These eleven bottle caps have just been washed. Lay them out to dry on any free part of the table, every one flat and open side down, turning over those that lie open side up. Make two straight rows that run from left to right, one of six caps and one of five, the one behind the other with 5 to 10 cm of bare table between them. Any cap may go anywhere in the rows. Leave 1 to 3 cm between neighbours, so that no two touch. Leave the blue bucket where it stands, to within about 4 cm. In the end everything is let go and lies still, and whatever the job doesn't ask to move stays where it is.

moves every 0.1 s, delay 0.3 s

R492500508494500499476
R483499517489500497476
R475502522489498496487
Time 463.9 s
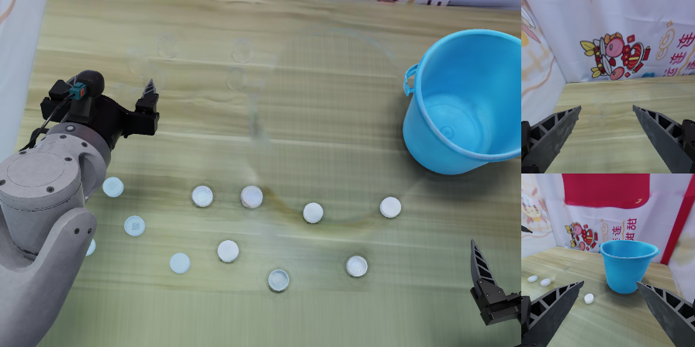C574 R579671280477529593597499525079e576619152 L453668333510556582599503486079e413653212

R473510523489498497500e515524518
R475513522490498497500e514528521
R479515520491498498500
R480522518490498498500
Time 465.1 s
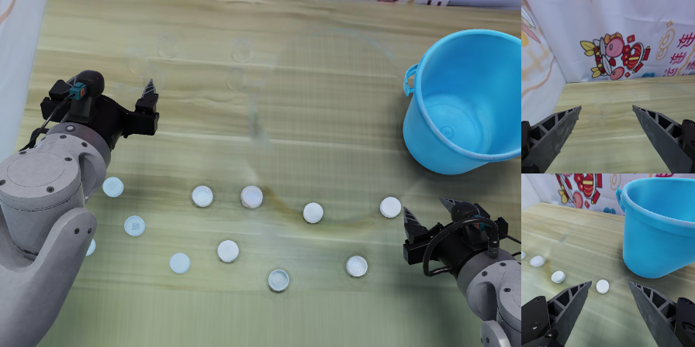C574 R560694295482572567597499526055e588642175 L453668333510556582599503486079e413653212

R494512507495499499500e507507520
R496511505496499499500e510503517
R499511503495499498500
R499510502495500498500
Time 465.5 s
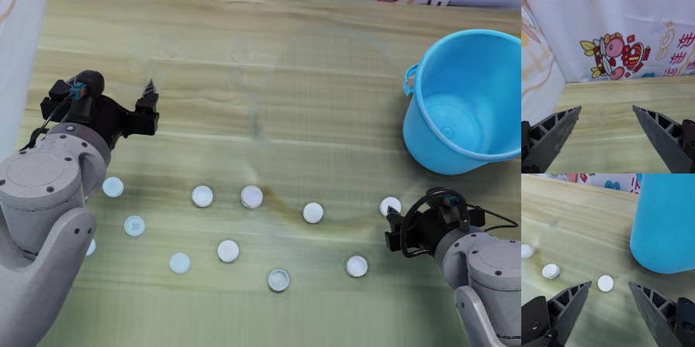C574 R558702297484580558597500526055e588648184 L453668333510556582599503486079e413653212

R498507503497500499500
R497506502498500500500e509498510
R499506501498500500500e512496510
R501505501498499498500
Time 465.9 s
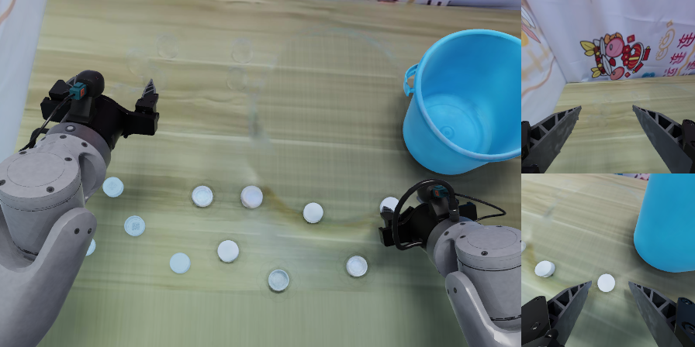C574 R557707298486584552596499527055e590650189 L453668333510556582599503486079e413653212

R500505502
R499505502498500499500
R499504501e511496510
Re512494508
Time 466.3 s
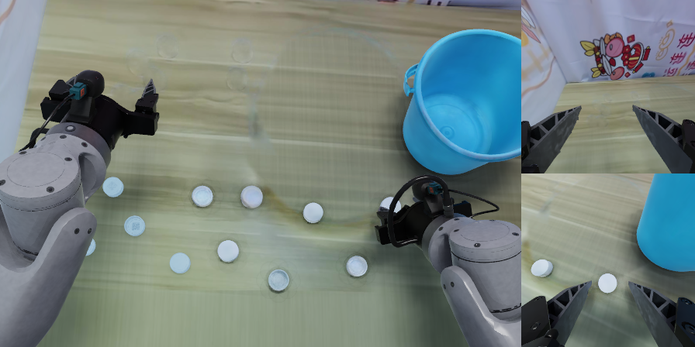C574 R557709298486586550596500527055e593650192 L453668333510556582599503486079e413653212

R502500501
hold
hold
hold
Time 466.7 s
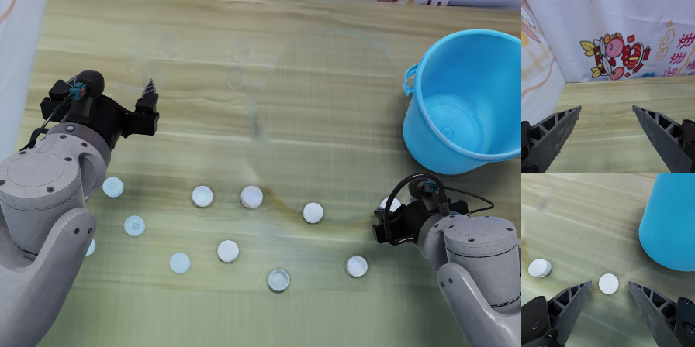C574 R556710298487587548596500527055e595649195 L453668333510556582599503486079e413653212

R500508499 L503506490498502500476
R500516499 L507512480496505501476
R500515498 L509518472495506501485e479481485
R500509499e512492508 L509519470495506501500e476477485
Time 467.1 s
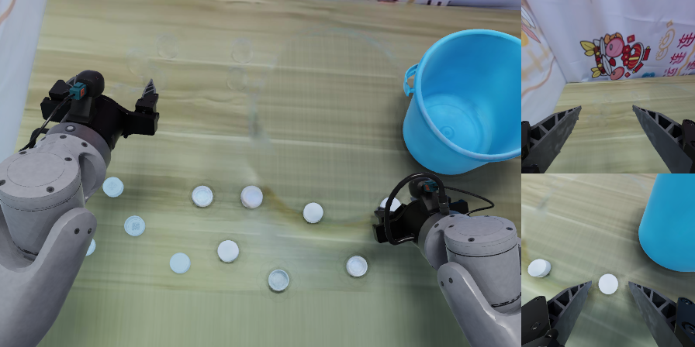C574 R556711298487587548596499527055e595649195 L453668332510556582599503486074e413653212

R500505500e515491509 L508520470495506503500
R503503500500499499460 L509520470495505502500
R501501500500499500460 L510520469495505501500
R500500500500500500460 L510521468495505501500e483478488
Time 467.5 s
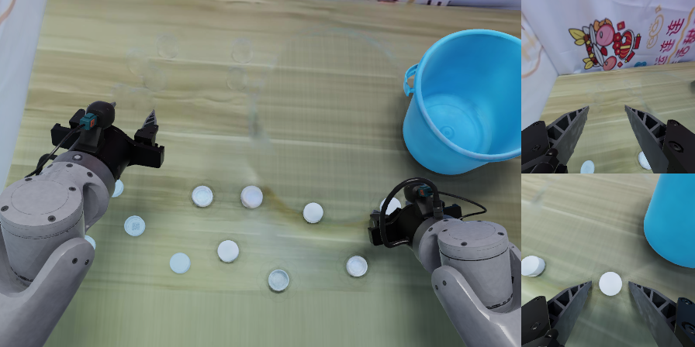C574 R556715298487586548596500526055e597648196 L456674322516561578597503478055e406647206

R500500500500500500469e510493507 L507515477497504501500e484480495
R500500500500500500469e512491509 L507516476496504501500
R501500500499499499469 L508518472496504501500
L510522467495505501500
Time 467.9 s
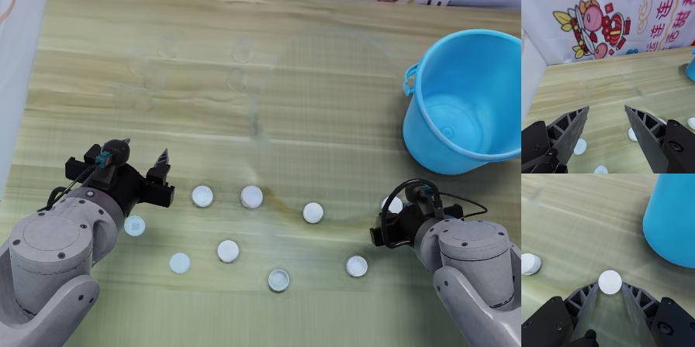C574 R556716298487586548596500527032e600646198 L460682311519565573596503472055e402641200

L507517475496504501500
R498494500500498500490e512489508 L507516476497504501500
R496487501500495500490e517484512 L508518473497505501500
R497481504501494499490 L509523467495505501500
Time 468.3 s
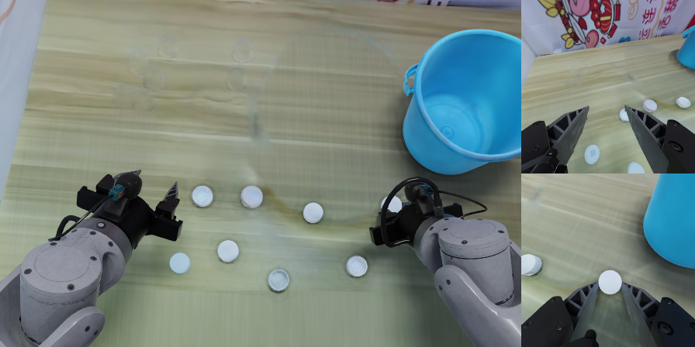C574 R556716298487587548596500527032e603643201 L463689300523570568594503466055e398635196

R498486503501496499490 L506515478496504500500
R486488505501495500490e506496515 L507516478496504500500
R475488508500493500490e503500522 L506519476496505501500
R472486511501492500490 L507522472494505501500
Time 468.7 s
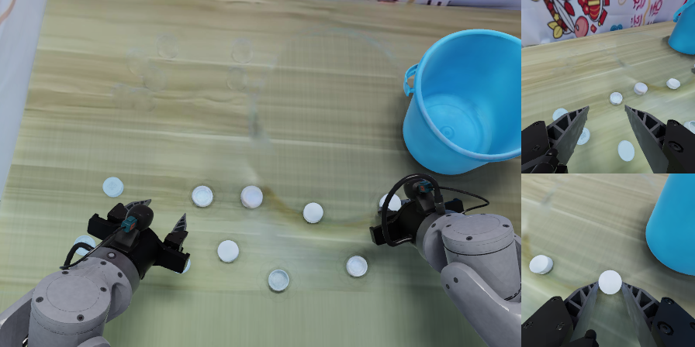C574 R555711298484587547595500532032e607640204 L466695291526572564592503460055e397631194

R483489509502495500490 L503513484497503501500
R487501505501497500490 L502510490498502501500
R488510503500497500490e502498516 L502511491498502501500
R487512503500497501490e504496518 L502511491498502500500
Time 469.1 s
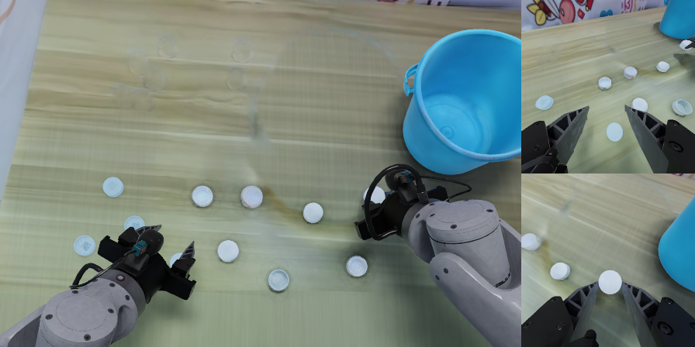C574 R546707301480587546592500540032e607641211 L468702282529576558589501455055e395629194

R494508505 L502509493
R495506504500498499490 L501508494499501501500
R493505503 L501507494498502500500
R494504502e503496510 L501505497
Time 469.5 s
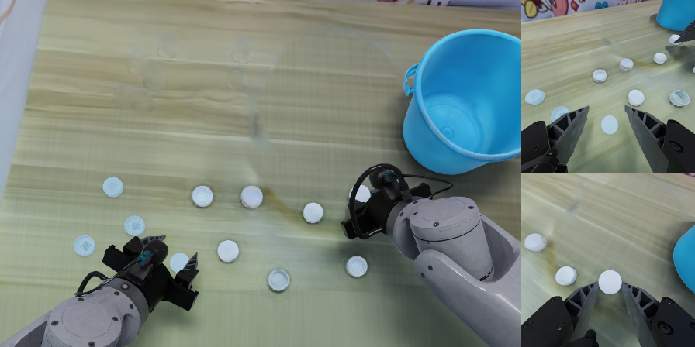C574 R542711302478587545590500543032e607641215 L469706279530577556588501453055e395628194

R495504501500499501490e505494511 L500504498
R499503503 L501503497
R498503503501498499490 L501504497499501501500
R495504502 L501504496
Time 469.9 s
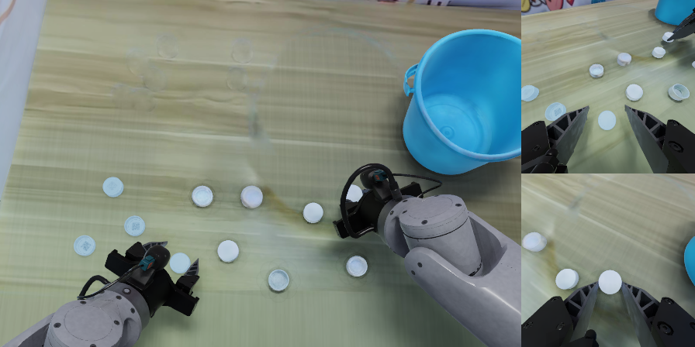C574 R539713302477587544589501545032e607641218 L469708277530578554587500451055e395628194

R496502501 L501502499
R498500501e503496505
Re504495505
R502499501
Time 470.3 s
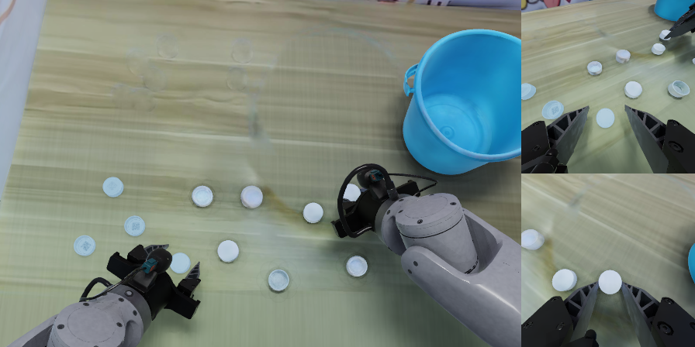C574 R539714303478587544589499546032e607641220 L470709276530579553587500450055e395629194

hold
hold
hold
hold
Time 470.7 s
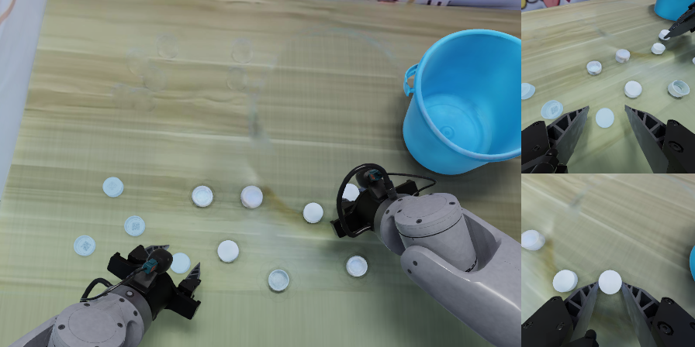C574 R539714303478587544589499546032e608640221 L470709276530579553587500450055e395629194

R496502498 L497502498
R494504496 L493504496
R494504497500500501524 L494510496
R497502499500500501524 L497514498
R500498499500500500520e504495505 L500512499
R500496499e505493506 L500509500
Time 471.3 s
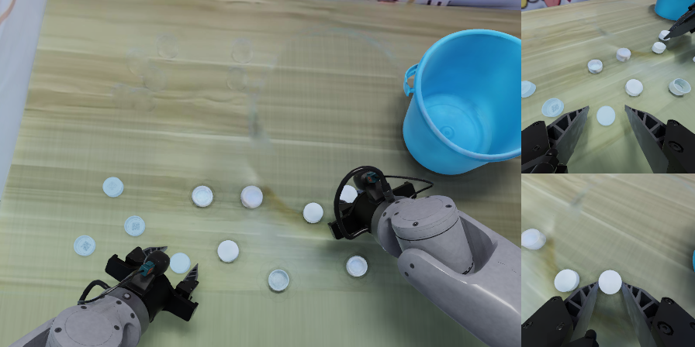C574 R537715302477587544589499546033e607640221 L468711275530579554587500450055e395628194

R497485500500501499500 L501505500500500499460
R493476499499502499500 L501502500500500499460
R485477496499502500500 L500500500500500500460
R481484493499503500500 L500500500500500500469
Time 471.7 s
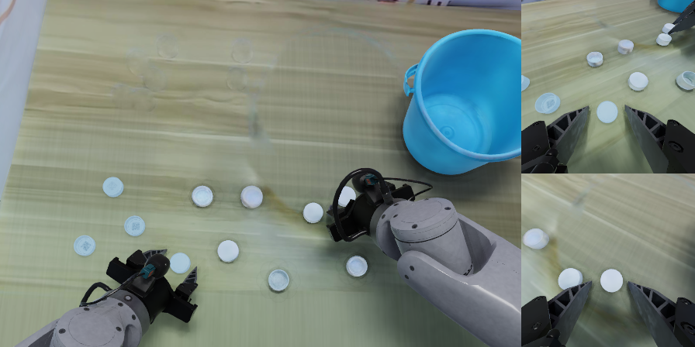C574 R537714301478587544589500546054e608640222 L468715275530579553587500450048e396629193

R477492491498503501500e490510507 L503488502500502500469
R477496492498503501500e491508511 L505478503500504500469
R487497497 L503482504501503500490
R487499498500501500500 L507493506500503500490
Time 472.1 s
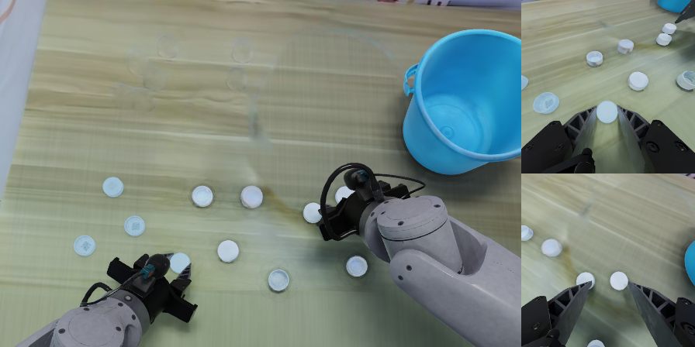C574 R532707299481588543591499542054e606642222 L468715275531579553587500450031e396629194

R489502496499502500500 L511498507499504500490
R487503495499502501500e495503509 L512496510501504499490
R493503497e501497511 L507498507
R498502501 L503504503500502500490
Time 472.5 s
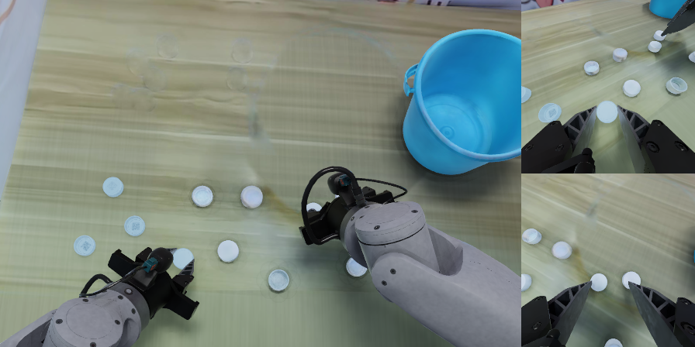C574 R527707297483589542592499539054e603645225 L471710277533579551584500446031e395629196

R500503502500501499500 L502507501
R499504500 L501507501
R497503500e500498508 L502506500500501500490
R498503500499501500500e501497509 L502505500
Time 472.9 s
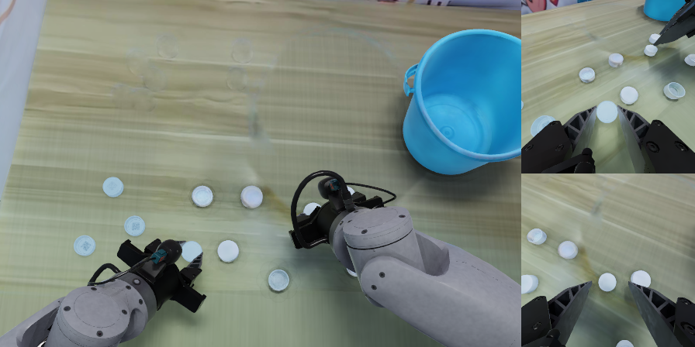C574 R524708296483589542593500537054e602645227 L473710279536579551582500443031e396631198

R500502501 L501505501500502500490
R499502502 L501505501
R498502500 L500504501
L501502500
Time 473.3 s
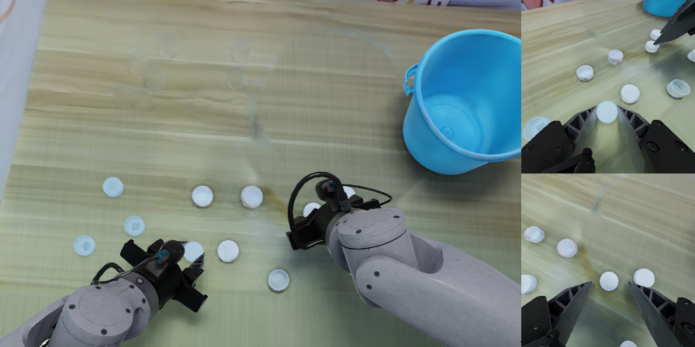C574 R524710295484590541593500536054e602645229 L474712279536579550581500441031e396633198

hold
hold
hold
hold
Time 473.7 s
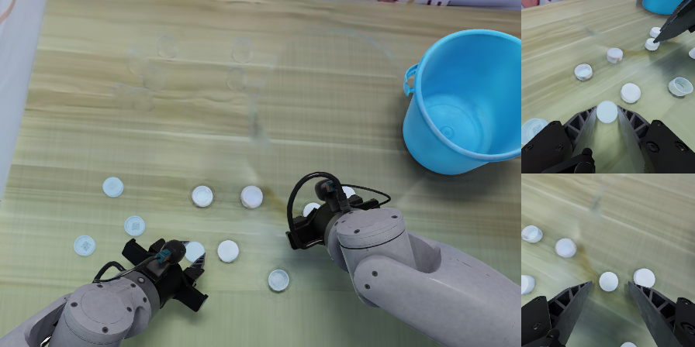C574 R523710295484590541593500536054e601645229 L474714279537579550580500441031e397634199

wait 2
R500508501 L500502501
R500517502 L500504501
R501516500 L500503501500500500524
R500511499 L500502500500500500524
R500506499500501500460 L500498500500500500520
R500503498500501500460 L500495500
R500501499500500500460 L496484501499494500500
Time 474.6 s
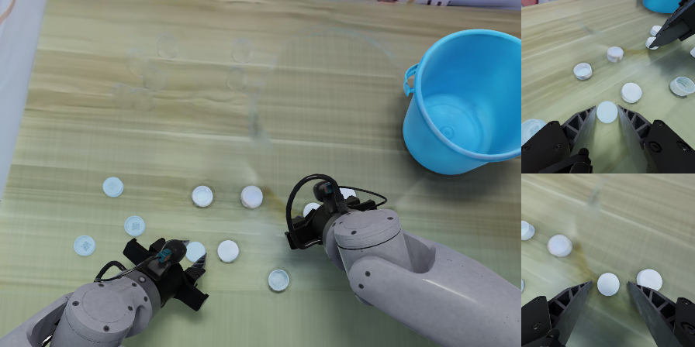C574 R523715296484590541593500536054e601646229 L474715280537579550580500440042e397634199

R500501499499500499469 L492476502499488501500
R500493500499495499469e506492508 L483476503499486500500
R500486502500491500469e511485511 L473482504498485499500
R503482506501491500490 L469487504499487501500
